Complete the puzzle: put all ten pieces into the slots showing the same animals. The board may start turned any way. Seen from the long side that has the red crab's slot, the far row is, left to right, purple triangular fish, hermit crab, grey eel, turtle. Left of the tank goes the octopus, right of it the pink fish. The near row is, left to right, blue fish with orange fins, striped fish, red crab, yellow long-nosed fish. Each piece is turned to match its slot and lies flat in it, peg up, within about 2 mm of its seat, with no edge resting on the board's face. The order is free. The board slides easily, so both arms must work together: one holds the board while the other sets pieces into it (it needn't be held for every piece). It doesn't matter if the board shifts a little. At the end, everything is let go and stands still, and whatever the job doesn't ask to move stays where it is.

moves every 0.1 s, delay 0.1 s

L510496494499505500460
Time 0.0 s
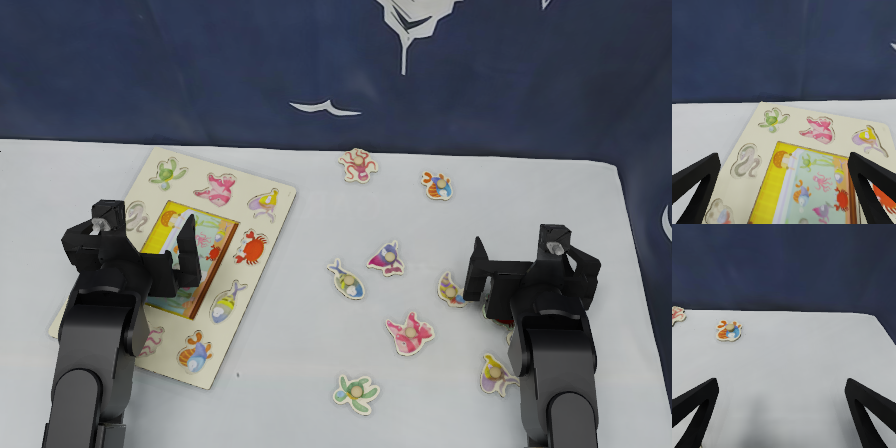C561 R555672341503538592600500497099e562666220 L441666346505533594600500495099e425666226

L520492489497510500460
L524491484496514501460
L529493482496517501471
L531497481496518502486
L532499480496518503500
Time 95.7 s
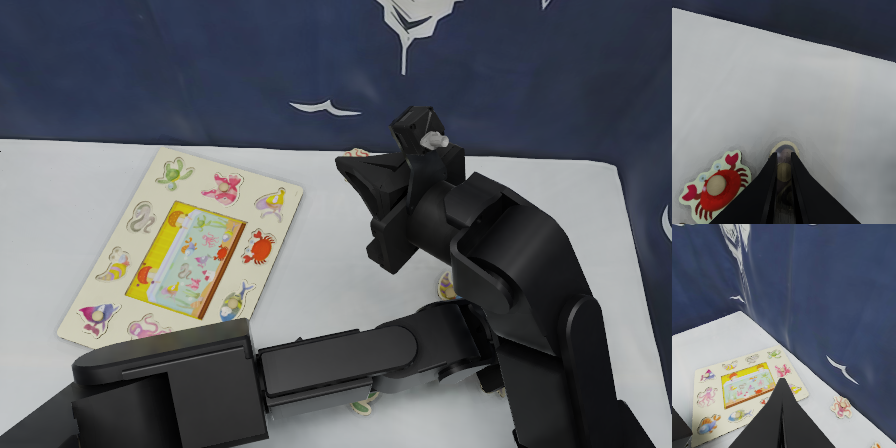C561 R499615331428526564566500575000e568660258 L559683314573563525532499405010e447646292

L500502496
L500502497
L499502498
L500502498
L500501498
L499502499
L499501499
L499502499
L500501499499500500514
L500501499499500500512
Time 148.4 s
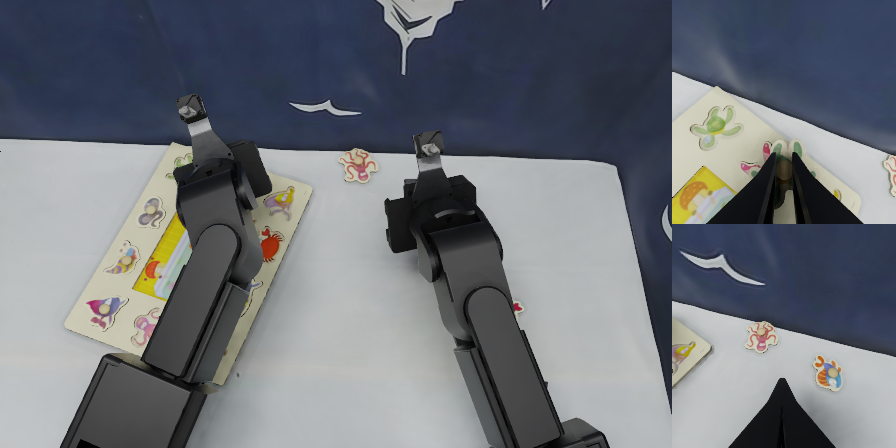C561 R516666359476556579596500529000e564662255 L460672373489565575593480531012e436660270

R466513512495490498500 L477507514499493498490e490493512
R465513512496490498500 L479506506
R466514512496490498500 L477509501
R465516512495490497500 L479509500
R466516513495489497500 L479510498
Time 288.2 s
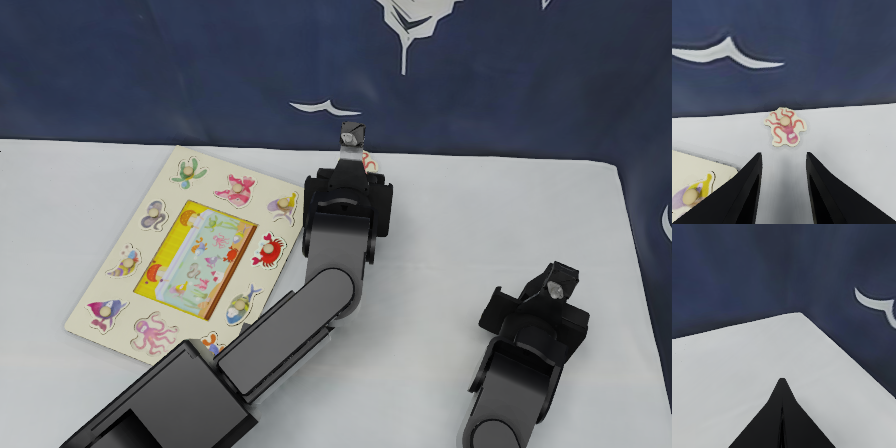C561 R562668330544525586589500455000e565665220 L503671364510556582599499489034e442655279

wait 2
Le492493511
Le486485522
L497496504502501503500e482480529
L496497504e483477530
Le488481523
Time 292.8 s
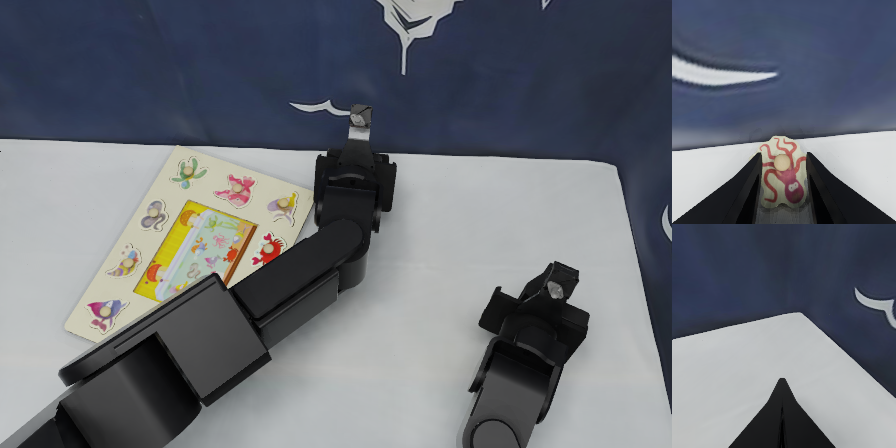C561 R562668330544525586589500455000e565665220 L506682379510556582599500488034e444644294

L499504505e500494506
L499503504e500494506
L498501504502501502500
L499504500
L498506498
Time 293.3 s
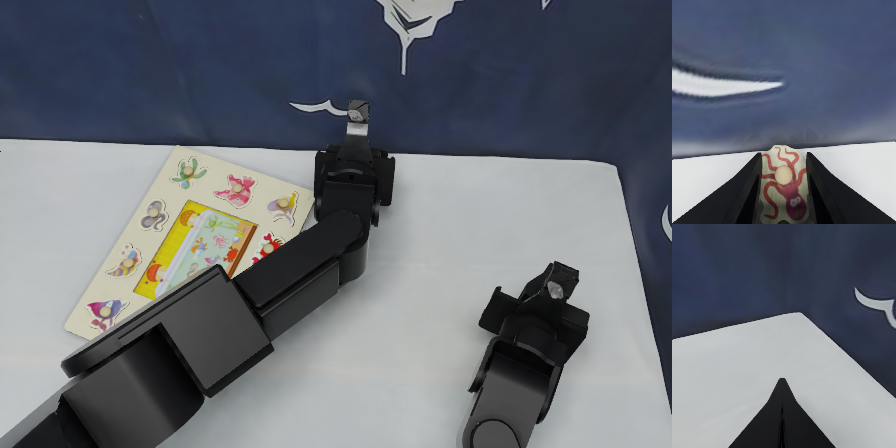C561 R562668330544525586589500455000e565665220 L505682382510555583599498489034e445643295

L499505497
L499503498499500501466
L500503498499500501466
L500503497500501501481
L500503497500501501489
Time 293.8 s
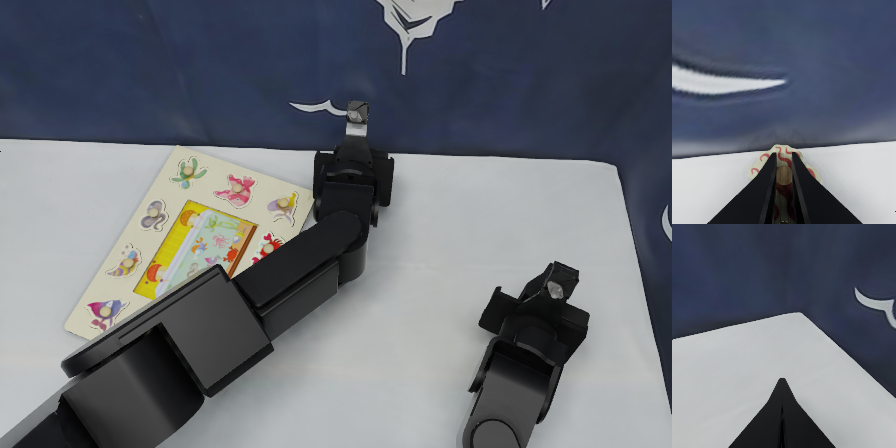C561 R562668330544525586589500455000e565665220 L505683382510556583599498489011e445643295

L500503498500500501489
L500501499500500501489
L500502499
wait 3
L500501499500500501514
L500501499500500501511
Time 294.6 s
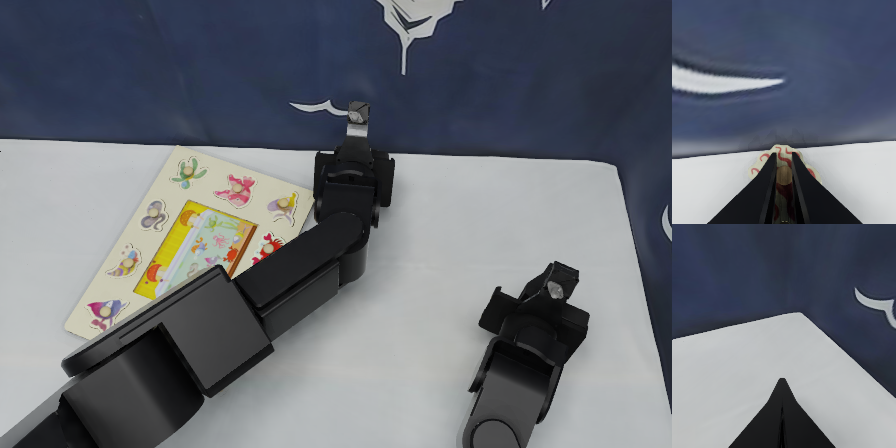C561 R562668330544525586589500455000e565665220 L505683382509555583599499489013e445643295

L500502499500500500509
hold
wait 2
L500501498
L500501497
L501500498
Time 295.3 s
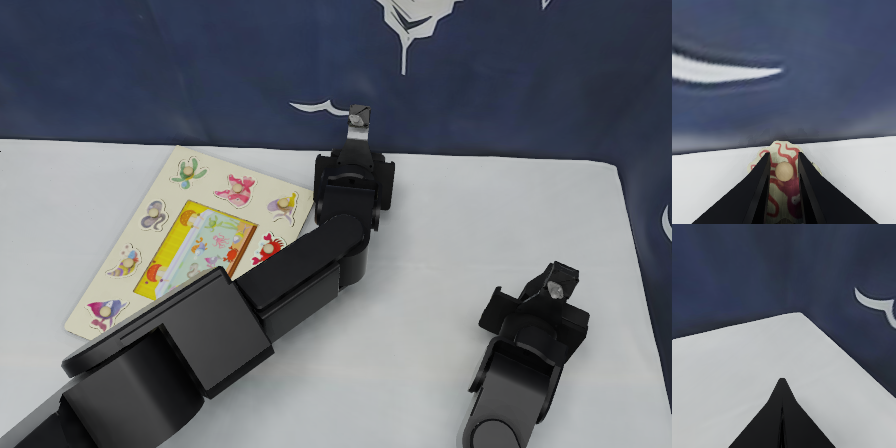C561 R562668330544525586589500455000e565665220 L505684381509556582599500489021e445643295

L500499499
L500499499500500500478
L500499499500501500478
L500499499500501500489
L500499500500500499489
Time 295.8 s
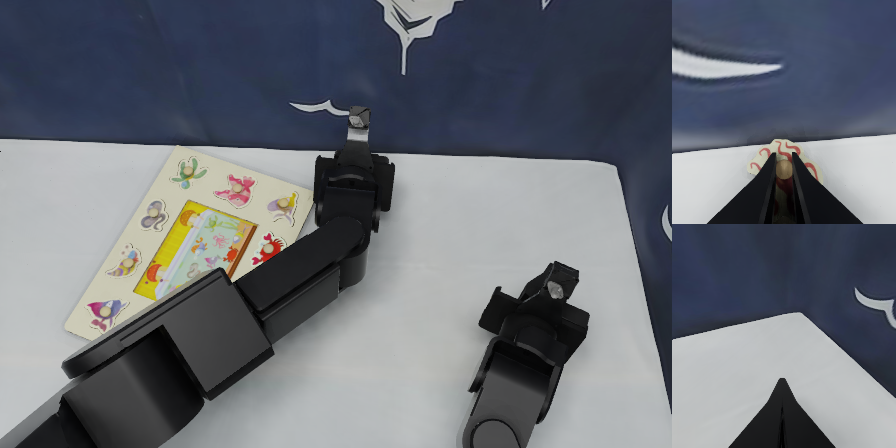C561 R562668330544525586589500455000e565665220 L506684381510556582599500489012e445643295

L498499501500500500489
hold
hold
L498499501
hold
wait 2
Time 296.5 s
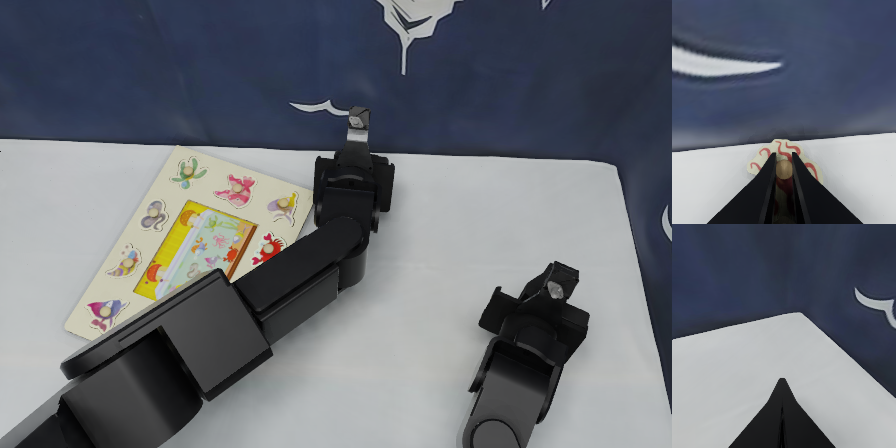C561 R562668330544525586589500455000e565665220 L505684381510556582599500489012e444643295

L500491501
L500483501
L494478497501506500490
L489476493501513500490
L481479492502516501490
L483486491501518501490
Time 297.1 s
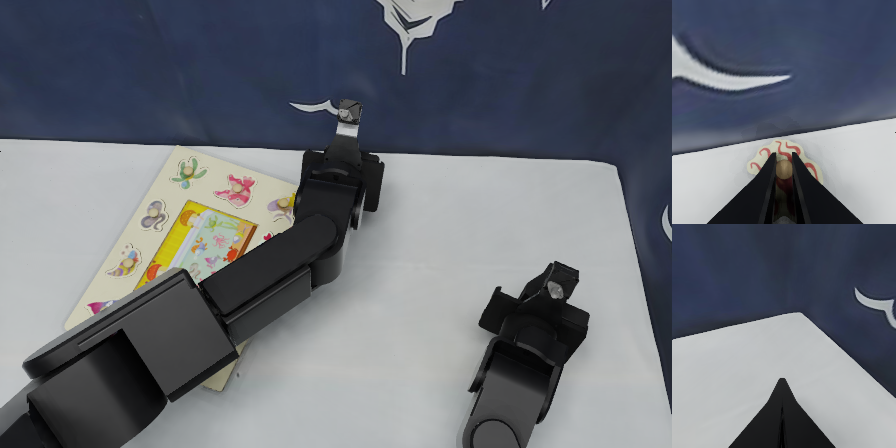C561 R562668330544525586589500455000e565665220 L501679378518558579597500477012e434642295

L489490488500520500490
L488489489500519500490
L484490491500519501490
L483490491500519501490
L482492491500518501490
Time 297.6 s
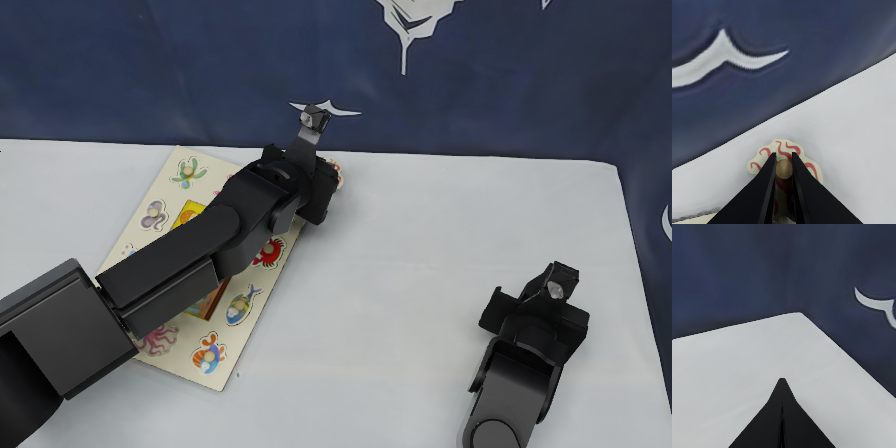C561 R562668330544525586589500455000e565665220 L494676371545560566583500444012e411637293

L482493490500518502490
L482495490500518502490
L481494491501518502490
L479497492500517502490
L476499493499516503490
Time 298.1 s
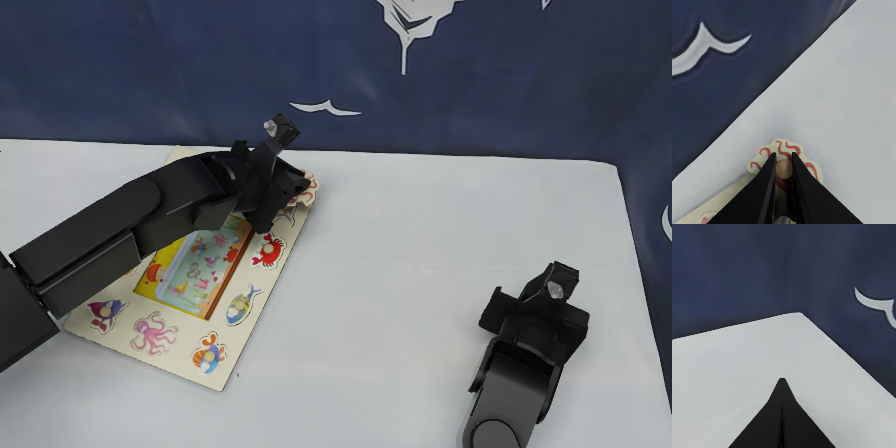C561 R562668330544525586589500455000e565665220 L487673363566560545556501417012e397626293

L474501494499515503490
L475500494500516503490
L475500494500516503490
L474501496500516504490
L474501496500515504490
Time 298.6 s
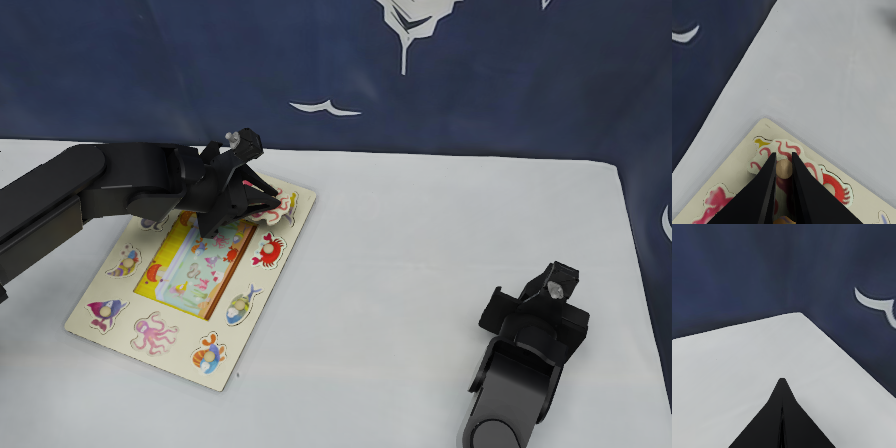C561 R562668330544525586589500455000e565665220 L477672354576562519523502403012e390616295

L474501496501515504490
L474501494501516503490
L475500495500515503490
L476500495500515503490
L478498495501516503490
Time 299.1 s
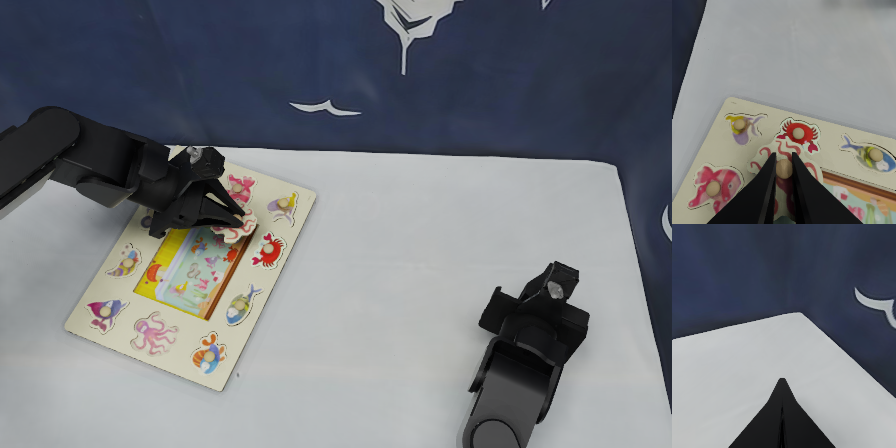C561 R562668330544525586589500455000e565665220 L466672347576565494489504401012e389608299

L480498494501516502490
L483497492501517502490
L485498490501518502490
L487497489501519502490
L489497488501519501490
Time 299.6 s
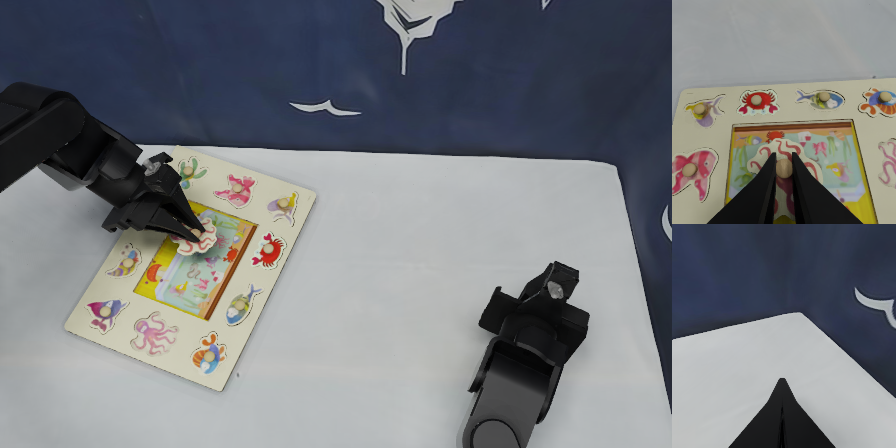C561 R562668330544525586589500455000e565665220 L454673342568568472458505410012e391600303

L489497487502520501490
L488499485501520502490
L487499485501520502490
L486499486502520502490
L486499486502520502490
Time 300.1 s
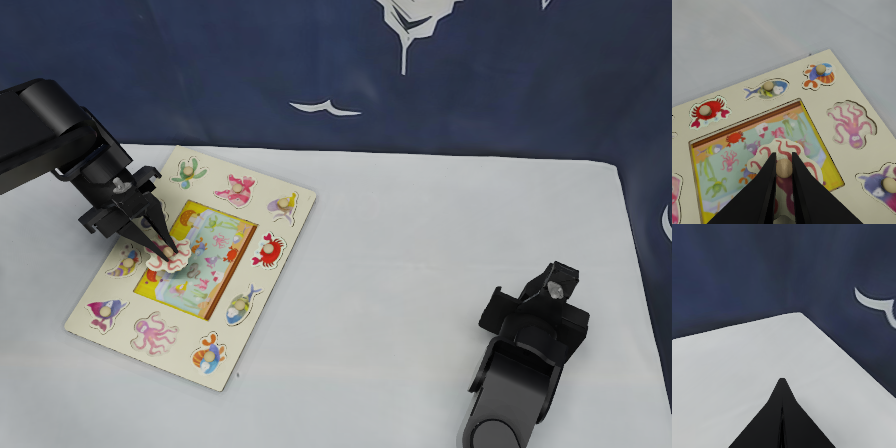C561 R562668330544525586589500455000e565665220 L446673335553570452429506430012e393591307

L485501482501518501490
L484503479501515501490
L488503484500509501490
L498503487500503501490e499494500
L504505490e500496501
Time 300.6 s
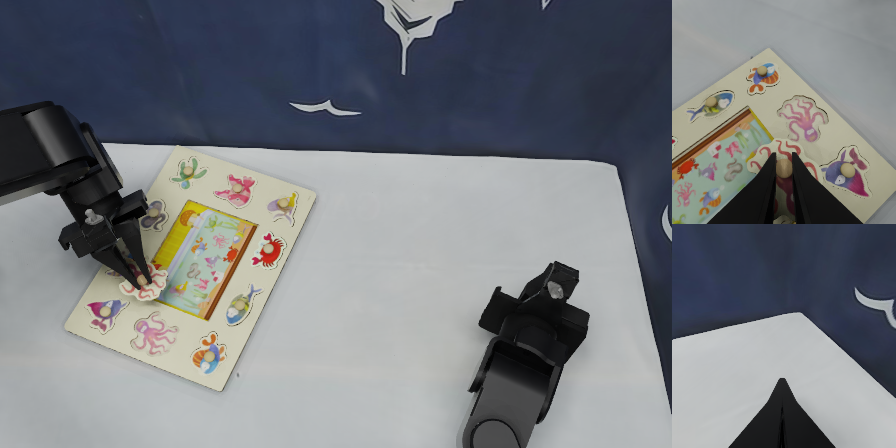C561 R562668330544525586589500455000e565665220 L440675326539572442414507449012e392588307

L504503488
L502503490
L502503490
L503504490
L504504491
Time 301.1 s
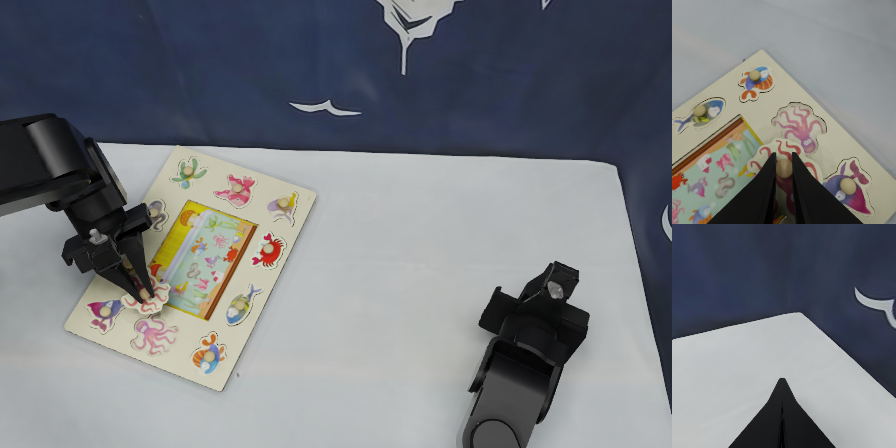C561 R562668330544525586589500455000e565665220 L441677322538573443413506451012e392587307

L504504492
L504504493
L503504491
L503502493
L503500496
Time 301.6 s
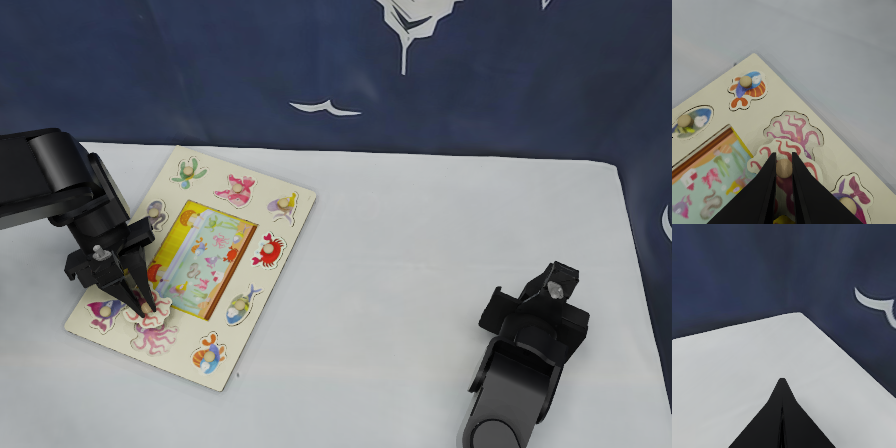C561 R562668330544525586589500455000e565665220 L441679319537573442413506451012e391589306

L503499499
L503499500
L503499500
L502500500
hold
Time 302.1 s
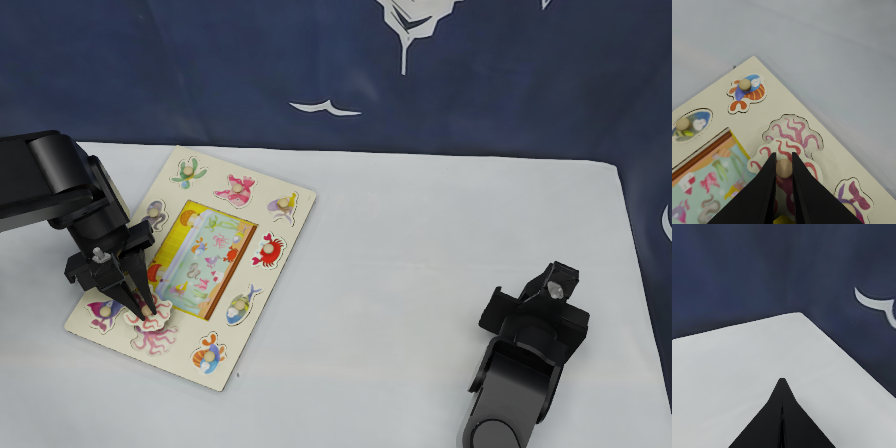C561 R562668330544525586589500455000e565665220 L441679318538572442413506451012e391589306

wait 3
L501502498
L502503495
L502504493500500499490
L502503491
L501503492499499499490
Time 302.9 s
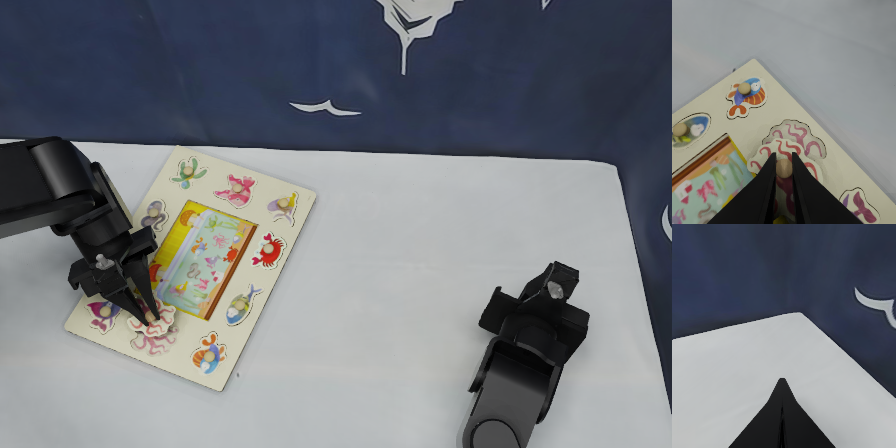C561 R562668330544525586589500455000e565665220 L442681316539572443414507450012e390590305

L501503493
L500502496
L500500498
hold
hold
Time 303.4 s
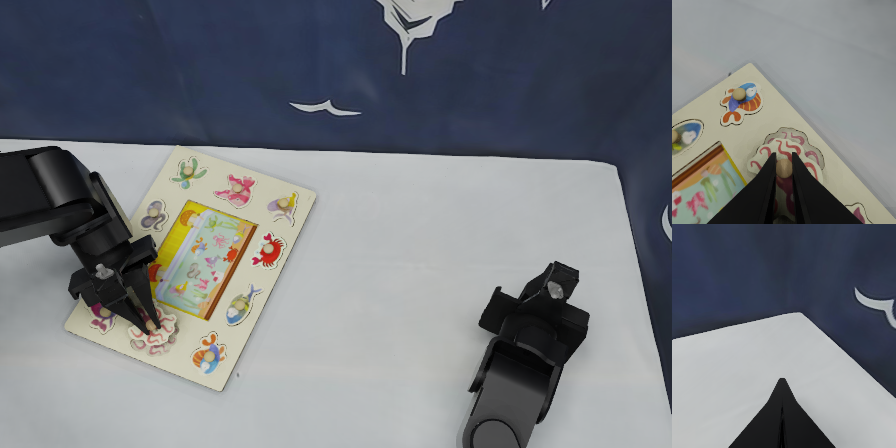C561 R562668330544525586589500455000e565665220 L443681315540571442414507450012e389591305

L500501497
L500502494
L501503493
L501504493
L501503494
L501502495
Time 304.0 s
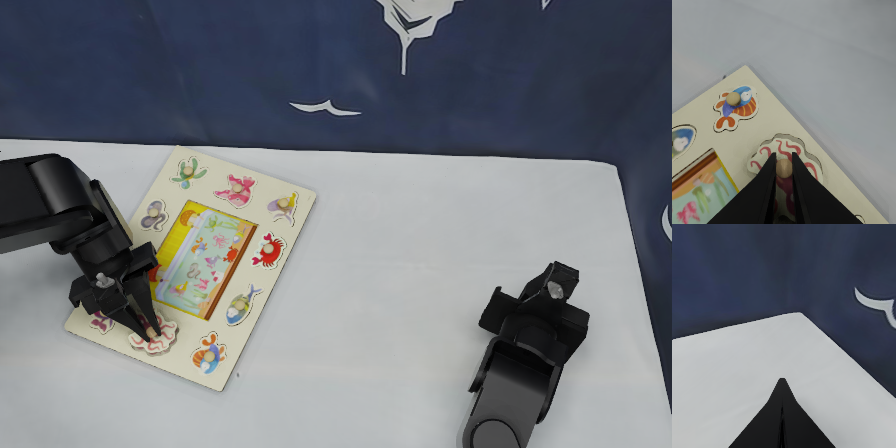C561 R562668330544525586589500455000e565665220 L443683312540571442414507450012e389592304

L501501496
L501501496
L500500497
L500500497
L500501498
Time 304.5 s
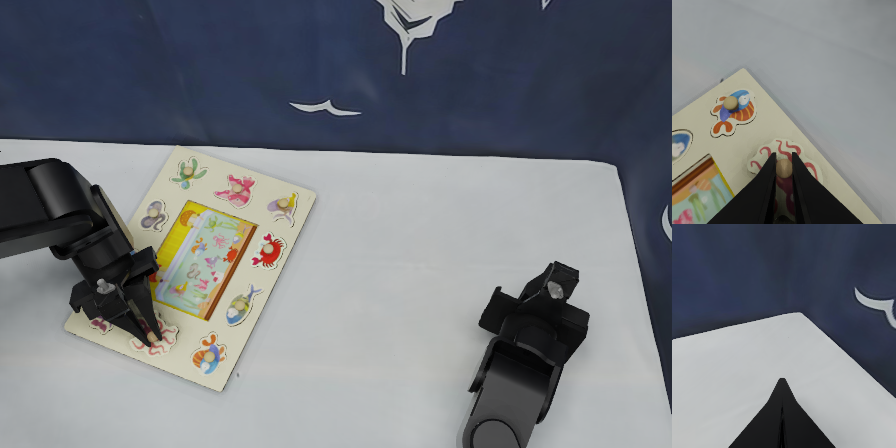C561 R562668330544525586589500455000e565665220 L443683311540572442414507450012e388592303

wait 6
L500500499500500500515
L500500499500500500515
L500500499500500500512
hold
hold
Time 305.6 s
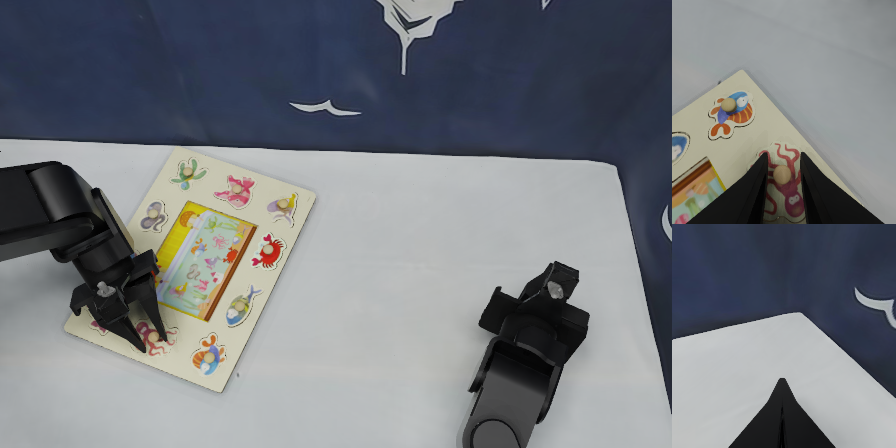C561 R562668330544525586589500455000e565665220 L443683311540571442414507450025e388592303

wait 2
L498493505
L496486508
L488479521
L482475532
L483487527503499503500
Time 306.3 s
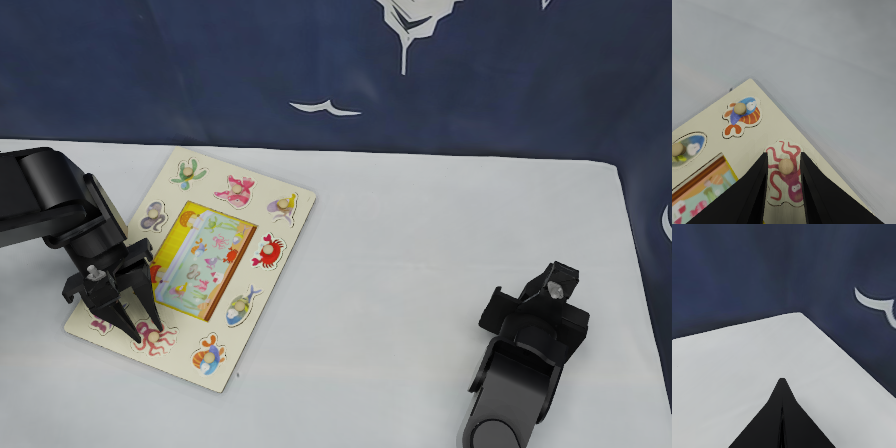C561 R562668330544525586589500455000e565665220 L442677314541569440414508450025e387590303

L489499513502499503500
L495503502
L496504501
L496504502
L496504502
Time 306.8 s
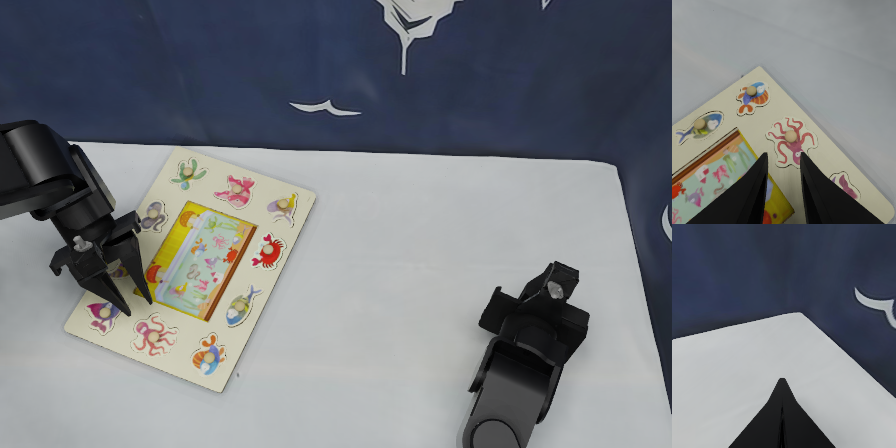C561 R562668330544525586589500455000e565665220 L440674319542570442414509449025e387586304

L497502502
hold
hold
hold
hold
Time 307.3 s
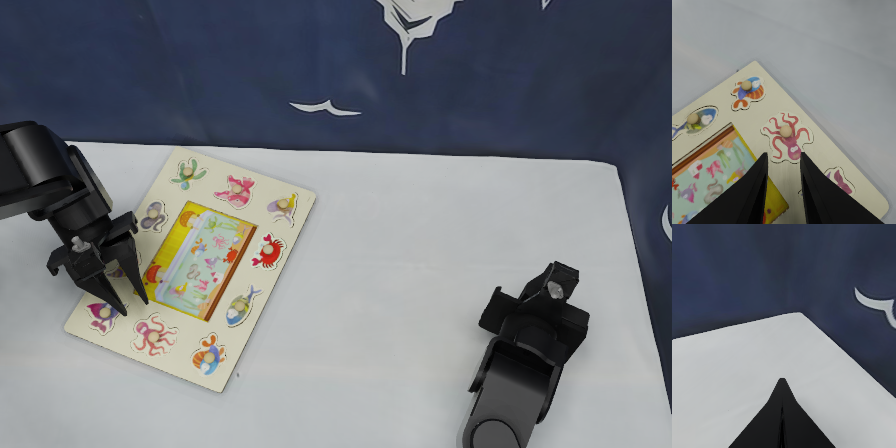C561 R562668330544525586589500455000e565665220 L438675319541571442414508449025e388586304

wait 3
R500500500500500500540 L500494500499500501500
R500500500500500500540 L500489500499500502500
R500500500500500500540 L502486501
R500499500500500500530 L504488500500501500500
R500499500500500500516 L503491498499501501535
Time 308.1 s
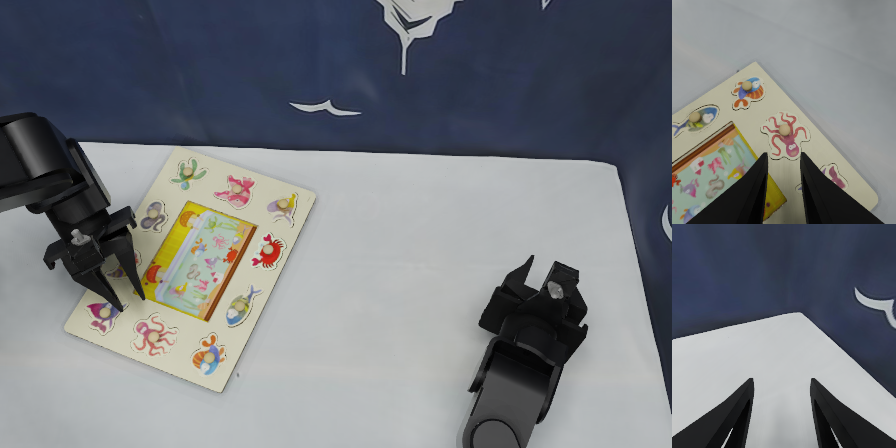C561 R562668330544525586589500455049e565665220 L438672320539572442414505449025e388584305

R500499500500500500506 L502491498499501501535
L504488499499501501520
L504488499
L504489499499501500500
L504492497
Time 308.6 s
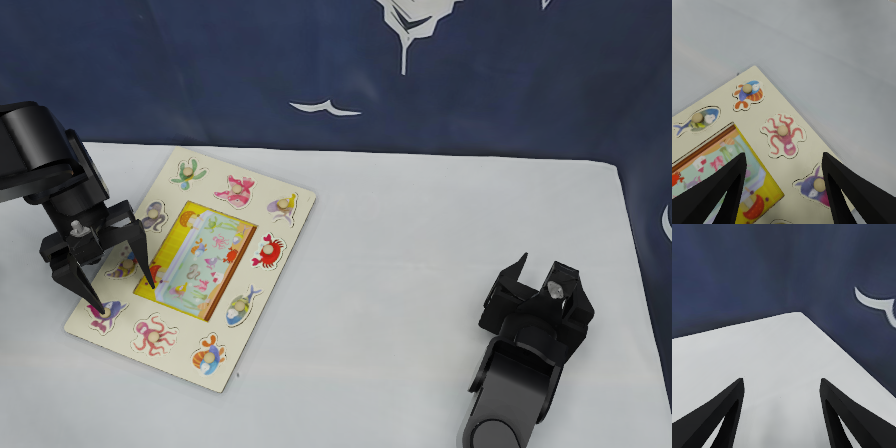C561 R562668330544526586589500455059e565665220 L437669320536572441414501449058e388582305

L504494498
L504496497
L504496498
L504496498
L504496498
L503497499
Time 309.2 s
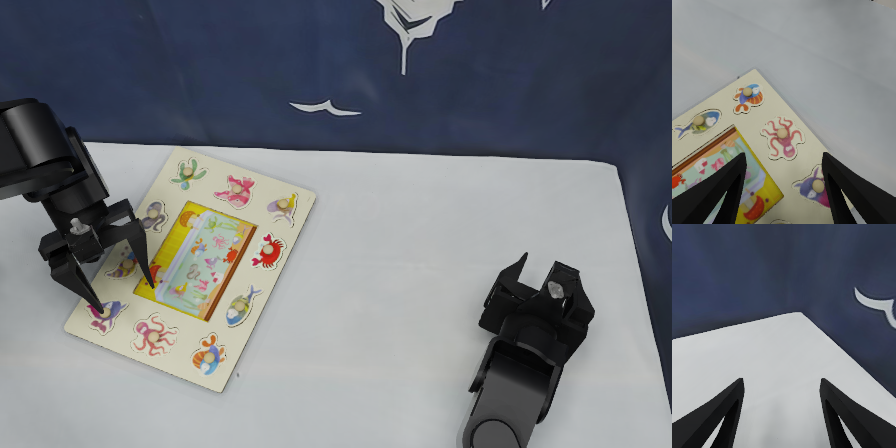C561 R562668330544526586589500455059e565665220 L438668319536572440414500449058e388581305

L502498499
hold
hold
hold
hold
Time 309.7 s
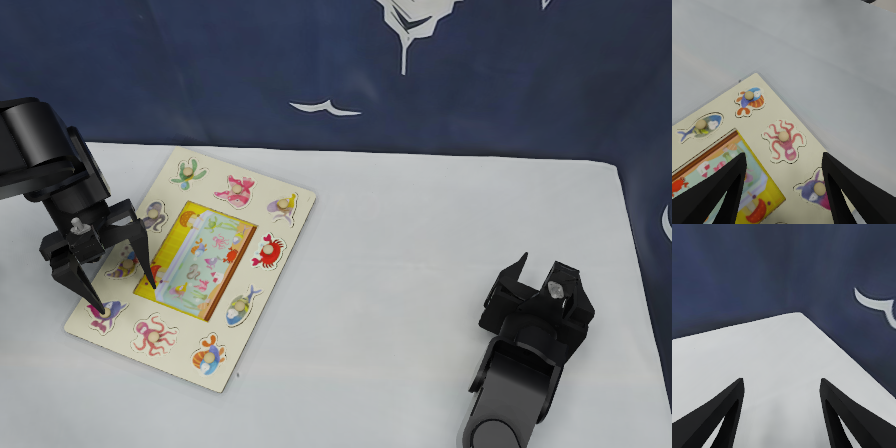C561 R562668330544525586589500455059e565665220 L438667319536571440414501449058e388581305

hold
hold
hold
hold
hold
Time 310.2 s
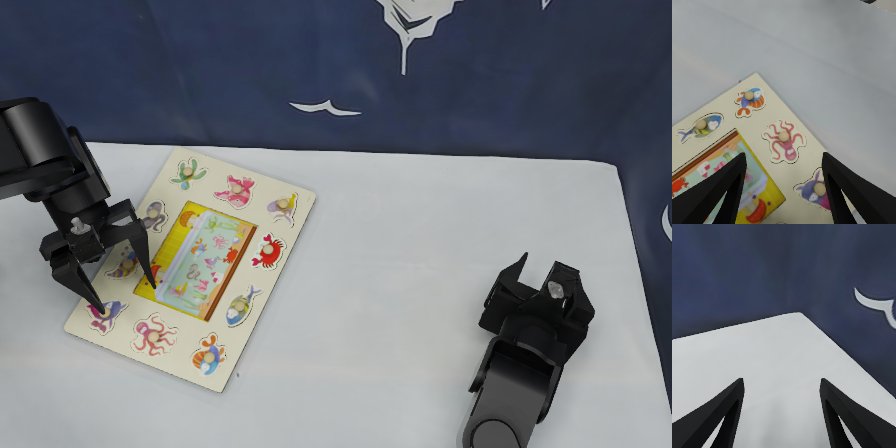C561 R562668330544525586589500455059e565665220 L438667319536571440414501449058e388581305

hold
hold
hold
hold
hold
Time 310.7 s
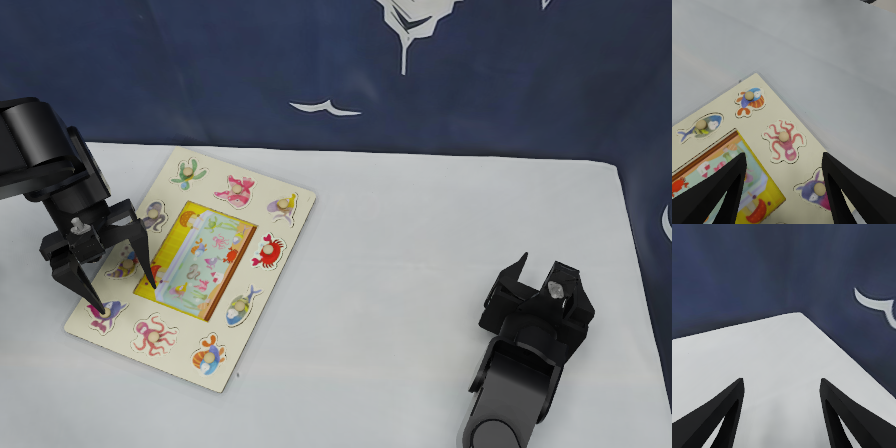C561 R562668330544525586589500455059e565665220 L438667319536571440414501449058e388581305

done
